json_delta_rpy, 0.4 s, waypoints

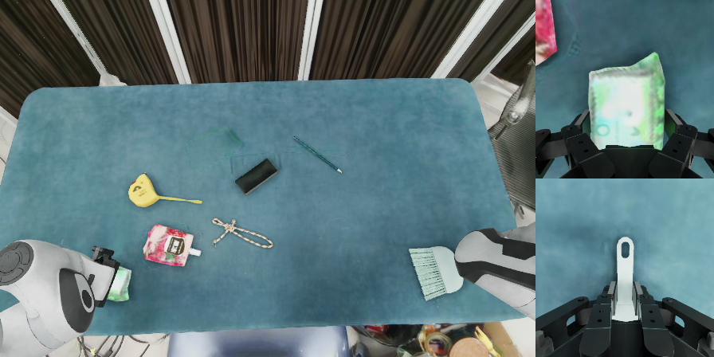R 384 -454 30, 0 0 -100, -98 -20 0, 18. L 325 436 18, 0 0 -100, -98 21 0, 76. Camera 267 44 878, 36 0 -93, 2 -100 0

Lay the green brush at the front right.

{"right": {"position": {"x": 0.8, "y": -0.4, "z": -5.5}, "rotation": {"roll": -0.1, "pitch": -0.3, "yaw": -0.5}, "grip": 0.00}, "left": {"position": {"x": 1.8, "y": 1.2, "z": -6.4}, "rotation": {"roll": -0.2, "pitch": -0.7, "yaw": 0.3}, "grip": 0.43}}
